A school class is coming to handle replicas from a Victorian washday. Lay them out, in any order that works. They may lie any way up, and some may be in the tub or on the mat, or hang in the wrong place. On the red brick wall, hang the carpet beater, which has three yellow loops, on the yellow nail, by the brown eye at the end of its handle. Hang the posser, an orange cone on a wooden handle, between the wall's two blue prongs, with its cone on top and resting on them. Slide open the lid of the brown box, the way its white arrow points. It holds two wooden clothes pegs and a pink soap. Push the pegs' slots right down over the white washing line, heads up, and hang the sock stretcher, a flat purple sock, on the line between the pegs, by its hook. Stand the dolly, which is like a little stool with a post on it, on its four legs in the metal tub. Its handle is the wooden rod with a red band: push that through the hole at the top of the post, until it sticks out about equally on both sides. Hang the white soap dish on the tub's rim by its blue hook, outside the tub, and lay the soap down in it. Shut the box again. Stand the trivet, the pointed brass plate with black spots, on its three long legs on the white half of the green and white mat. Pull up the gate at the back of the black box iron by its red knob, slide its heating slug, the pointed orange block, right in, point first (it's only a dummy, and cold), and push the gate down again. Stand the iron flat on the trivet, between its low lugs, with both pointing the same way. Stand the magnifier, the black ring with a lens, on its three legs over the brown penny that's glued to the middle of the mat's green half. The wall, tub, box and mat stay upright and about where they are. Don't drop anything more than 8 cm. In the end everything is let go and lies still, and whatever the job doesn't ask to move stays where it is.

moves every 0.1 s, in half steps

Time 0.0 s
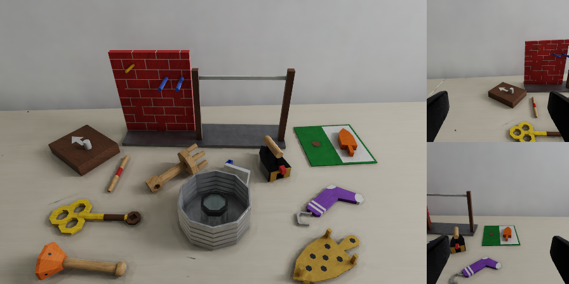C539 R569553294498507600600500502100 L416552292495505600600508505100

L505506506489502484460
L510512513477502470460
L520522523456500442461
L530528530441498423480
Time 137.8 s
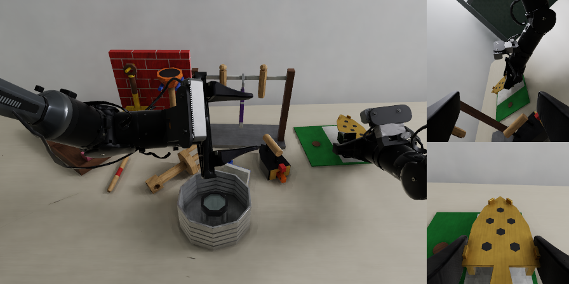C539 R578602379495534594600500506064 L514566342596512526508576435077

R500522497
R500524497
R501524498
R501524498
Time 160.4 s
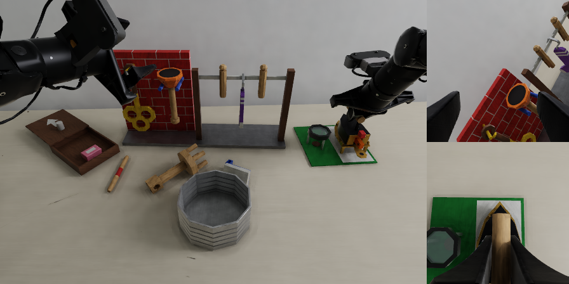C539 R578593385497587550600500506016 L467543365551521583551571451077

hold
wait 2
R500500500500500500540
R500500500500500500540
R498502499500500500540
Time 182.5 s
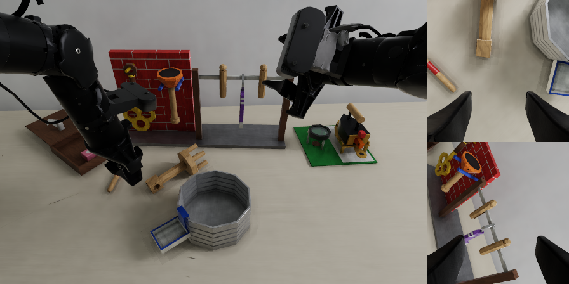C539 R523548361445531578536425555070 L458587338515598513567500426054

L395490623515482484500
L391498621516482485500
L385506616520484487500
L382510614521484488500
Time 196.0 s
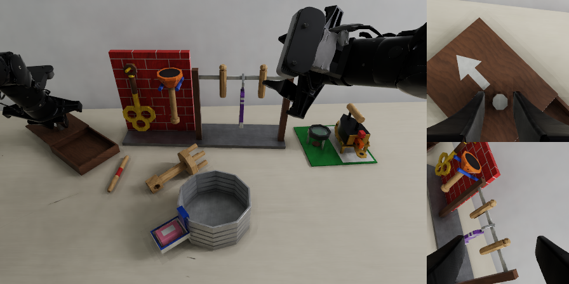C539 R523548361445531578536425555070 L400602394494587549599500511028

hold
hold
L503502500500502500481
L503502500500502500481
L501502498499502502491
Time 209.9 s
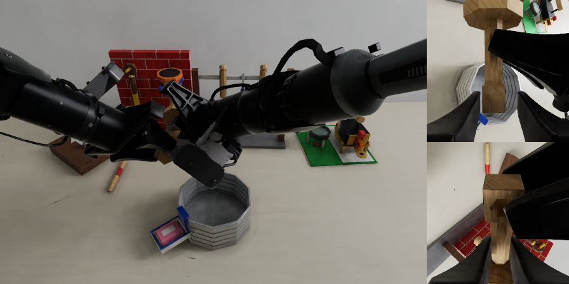C539 R480572346434552554438421501018 L478573333565569531576439477037

R516498482474514525490 L399430464504492511500
R526500465449526544490 L385440463508488519500
R540496457433536559490 L383454462511486526500
R545494454419544571490 L406476469508486523500
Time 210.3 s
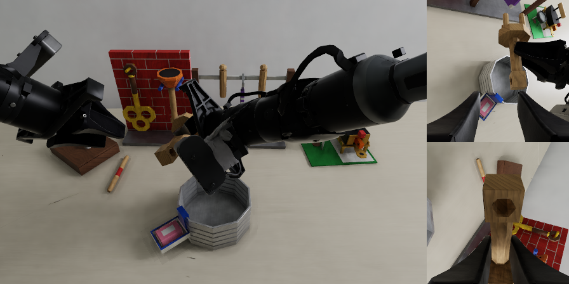C539 R485573341431551551461414533018 L460560326556573540583448478037

R547492455413548575490 L430486477506488519500
R542492457411548578490 L458496489502492511500
R540492460411548578490 L477502498498494506500
R536492465411546581490 L487506500
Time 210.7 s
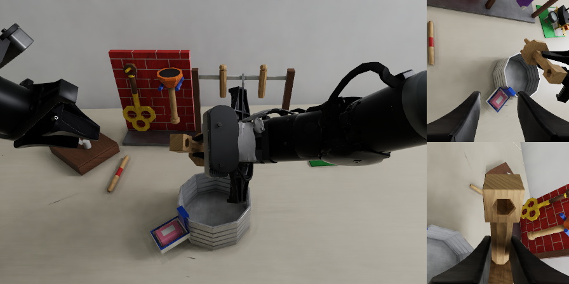C539 R491573334425546548510436576018 L454559324550575542586454479037

R535492466411546581490 L492504501
R529496472418542576490 L492502501
R525500476424538571490 L493502502
R516510485449526551490 L493502502
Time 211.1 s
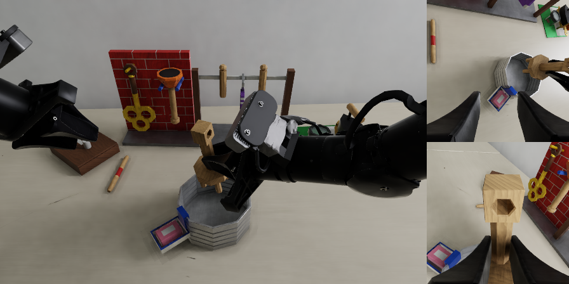C539 R496574330421537549547486587018 L454559324550576542587454481037

R512520491468516533490 L496502502
R508518496485506516490
R506510495493502510490
R505502496496502505490
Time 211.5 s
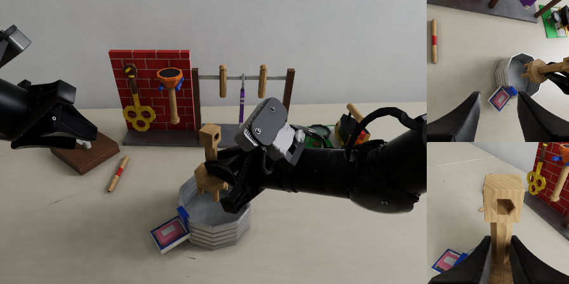C539 R497576330420535550552498585018 L453559324550576542587454481037

R504500495
R504500495
R504500495
R502500494
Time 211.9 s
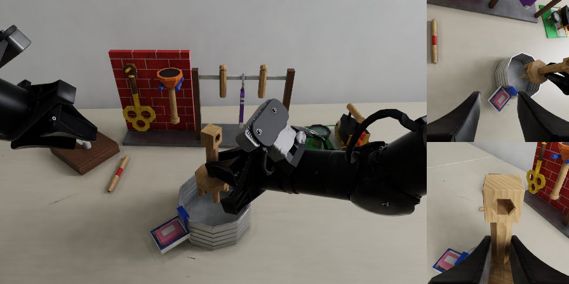C539 R497576329421535550553500585018 L453559324550576542587454481037

hold
R501496498
R502496501
R500496503
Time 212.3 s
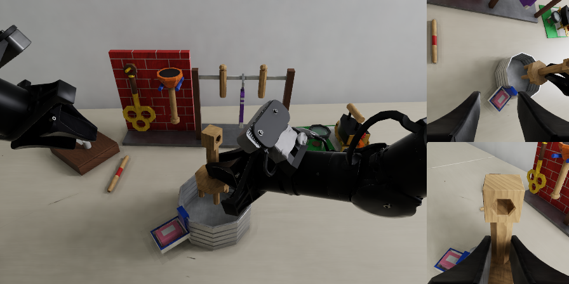C539 R497576329420534550553500585018 L453559324550576542587454481037

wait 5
R500512500
R500526500
R502550501
R504572501
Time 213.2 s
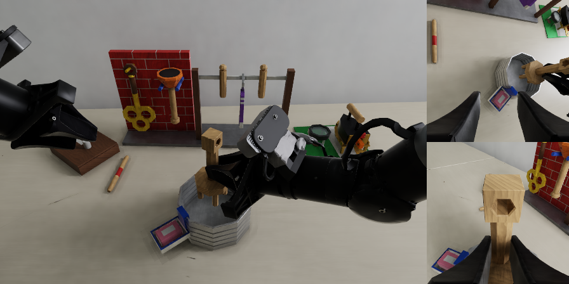C539 R497580329420533550553501585018 L453559324550576542587454481037

R503578500
R503574500
R501558498
R500546497
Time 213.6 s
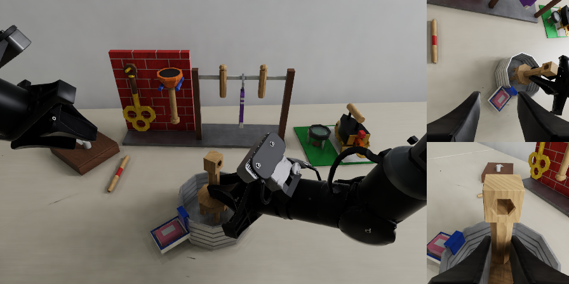C539 R497590330420534550553501585018 L453559324550576542587454481037

R500528497
R501518496
R501512496
R501510496
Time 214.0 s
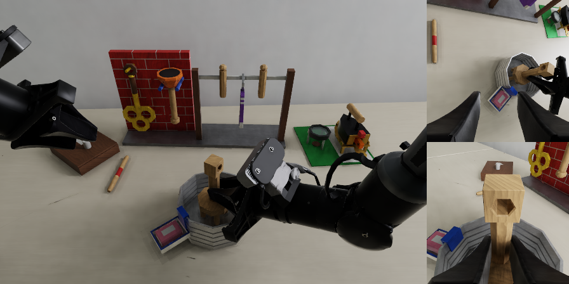C539 R497592330420533550554501584018 L453559324550576542587454481037

R501512496
R501512496
R501510496
R501506496
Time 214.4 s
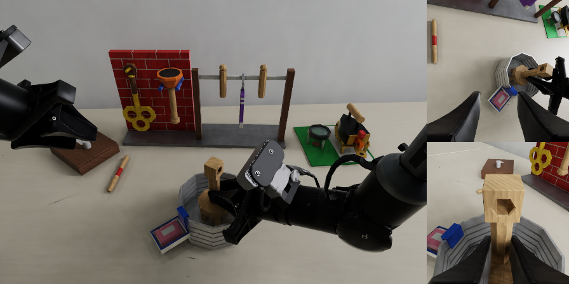C539 R497593329420534550553500585018 L453559324550576542587454481037

R500504497
hold
hold
L490520513497498508505
L482542524492496517505
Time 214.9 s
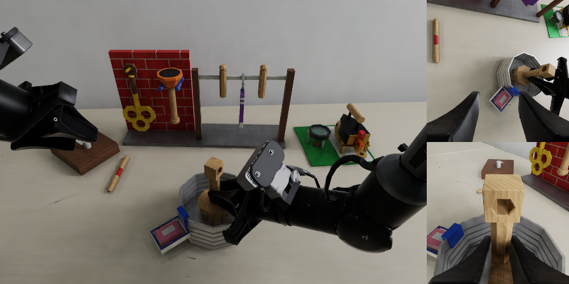C539 R497593329420534550553500585018 L452561324548578542588456482040

L468576549489492532500
L459594567488490543500
L459610584491492551500
L461618596496494555500
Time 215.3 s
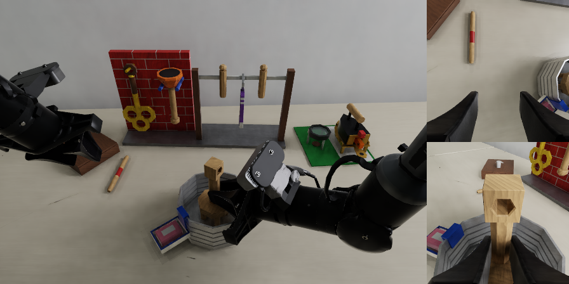C539 R497593329420534550553500585018 L446576333529589536596473490042

L476608592502500547500
L489596584507504540500
L500568563506504525500
L506546545505504514500
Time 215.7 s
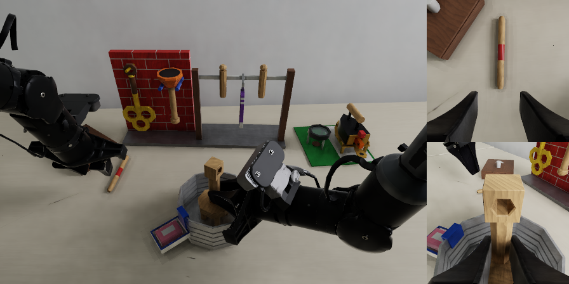C539 R497593329420534550553500585018 L441596346505593535599499490042

L507518528505502504500
L510502517
L510494510
L508492509
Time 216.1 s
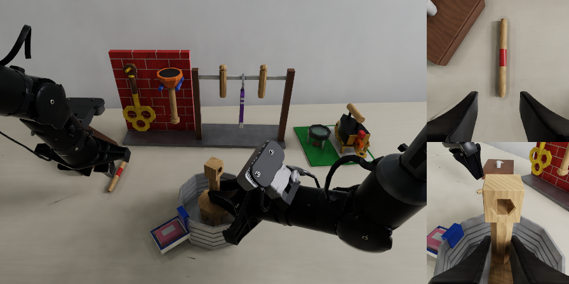C539 R497593329420534550553500585018 L441599348504593536599499490042

L510492507
L510492507
L508494506
L505496504
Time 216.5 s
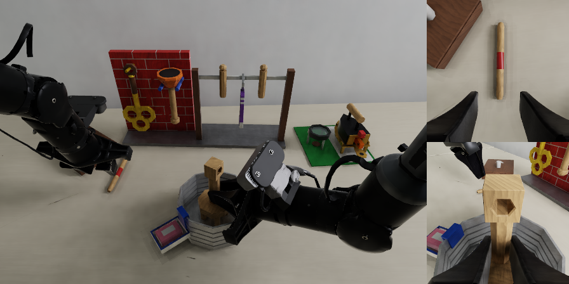C539 R497593329420534550553500585018 L442598348505593537599499489042

hold
hold
hold
L502516507499500502485
L506532515497500500485
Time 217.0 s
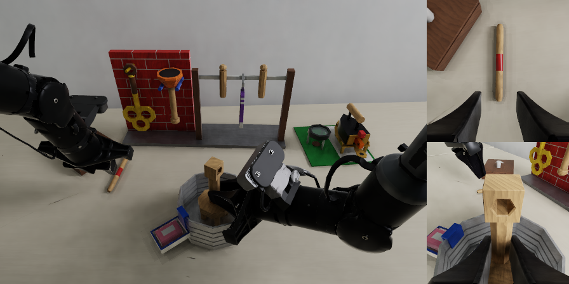C539 R497593329420534550553500585018 L443599349504593537599500489031

L506552519496500502492
L502562521494500501500
L501554518
L498544516497500500500
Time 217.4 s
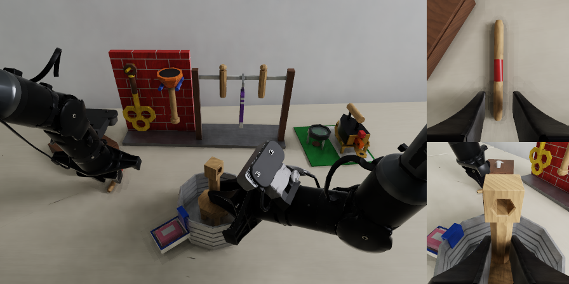C539 R497593329420534550553500585018 L444608352504594534599500489027

L497524510
L498510506
L496502502
L496500502
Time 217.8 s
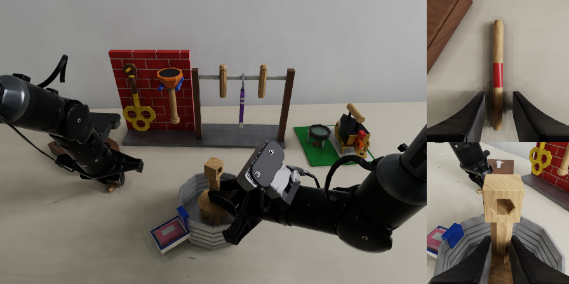C539 R497593329420534550553500585018 L444610353504594534599500489027

L496502499
L497502500
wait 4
L497500500499500502473
L497500500499500502473
L498500499500500500487
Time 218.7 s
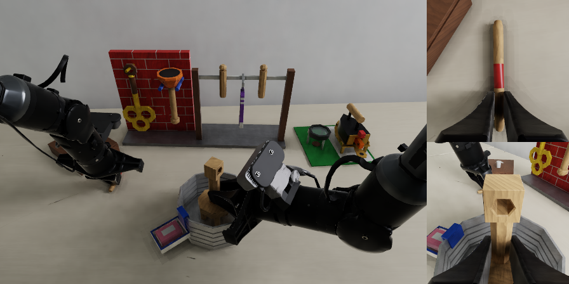C539 R497593329420534550553500585018 L444611354504594534599500488009

L497500498499500502491
L497500498497500500491
L497500498498498499491
L498474499502500501491
L500450500504502501491
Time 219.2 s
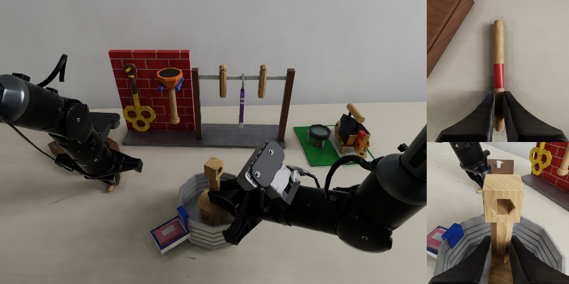C539 R497593329420534550553500585018 L443610353503594534599500488009

L492430524525526514491
L484418548542550527491
L489422562556572539491
L497428563559584545491
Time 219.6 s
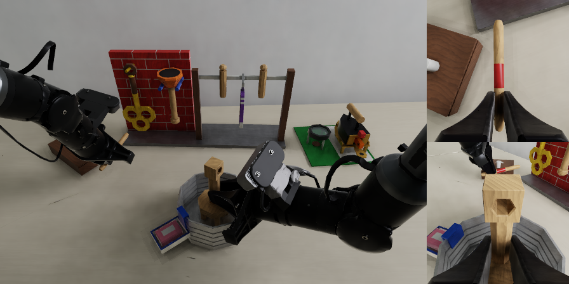C539 R497593329420534550553500585018 L441599360502585552591519464009

L520432553559590545491
L537432540559594545491
L557434521557596541491
L572434504557598538491
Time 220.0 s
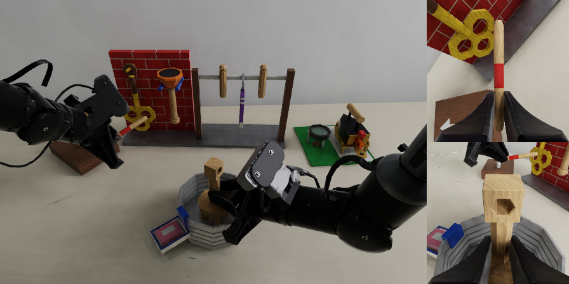C539 R497593329420534550553500585018 L446590367517568571554553435009

L587440478555600534491
L594446458552602531492
L600454430550602527492
L601460409546604525492
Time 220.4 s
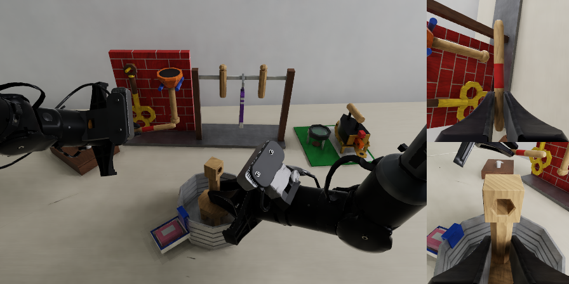C539 R497593329420534550553500585018 L461584360548555569503577436009

L594468398541594518492
L585474394533582512492
L565482417521556506492
L551486439512534501492
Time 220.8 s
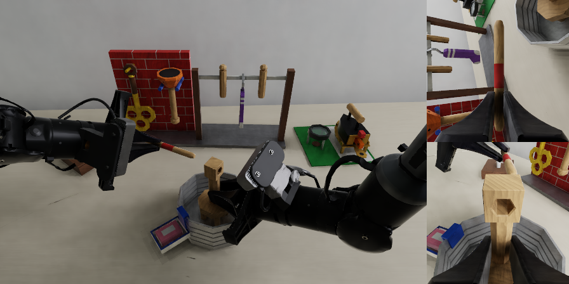C539 R497593329420534550553500585018 L472581346570549552474585455009

L532488464506516499492
L522490477504508498492
L514490485
L510490490
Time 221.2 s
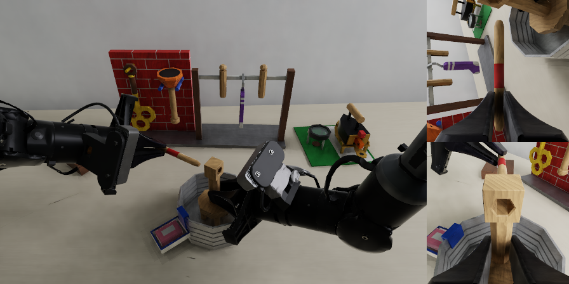C539 R497593329420534550553500585018 L475581344572549550470586458009

L510488493
L510488493
L508490493
L505494496
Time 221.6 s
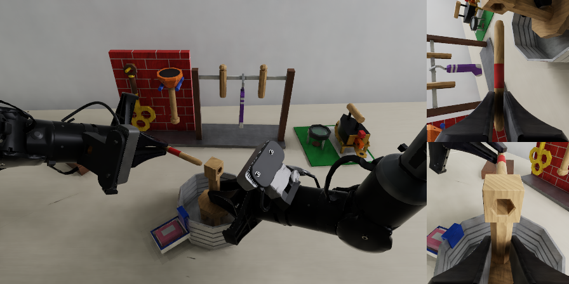C539 R497593329420534550553500585018 L476580343573548549471586459009

hold
hold
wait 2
L505500496
L509500492498498499492
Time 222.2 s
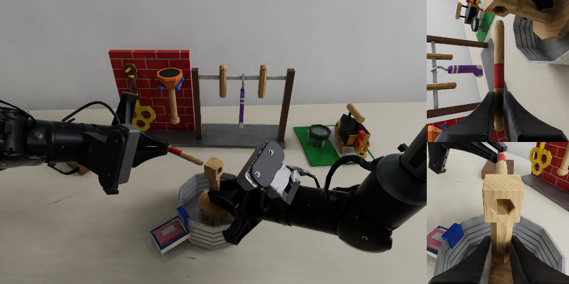C539 R497593329420534550553500585018 L476579342573547549472586458009

L513502490500496500492
L508502493
L501504498
L496504502
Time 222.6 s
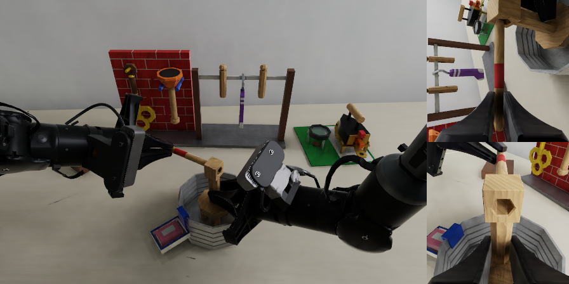C539 R497593329420534550553500585018 L478579341573546550474587458009

L496506502
L496506502
L496506502
L496504502
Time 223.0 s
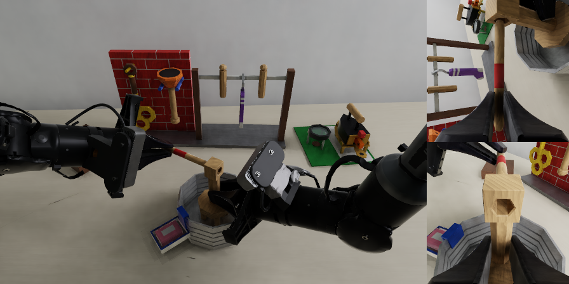C539 R497593329420534550553500585018 L478579341573547550473587458009

L497504500
hold
hold
hold
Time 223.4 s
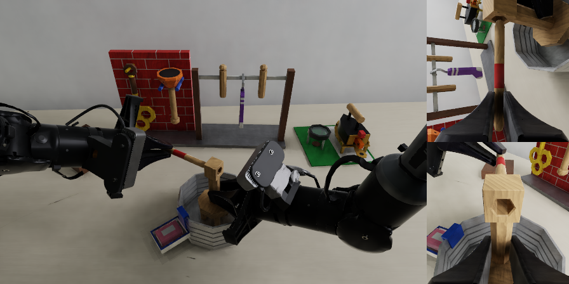C539 R497593329420534550553500585018 L478579341572548551472586458009

hold
L504498498
L508498496
L512498494
L512498494498498499491
L508500496
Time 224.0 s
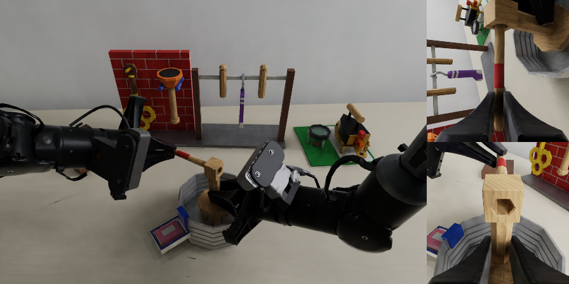C539 R497593329420534550553500585018 L480579340572548551472586458009

hold
hold
hold
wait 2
L509500494
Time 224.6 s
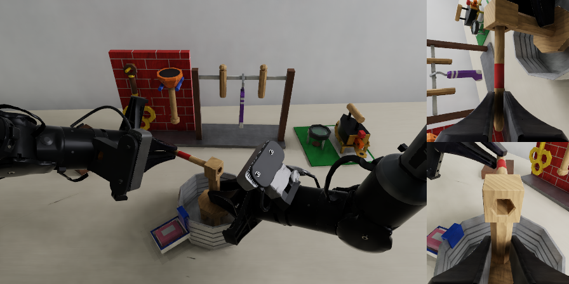C539 R497593329420534550553500585018 L480579340572548551473586457009

L520500487
L528500483
L530500480
L530500480
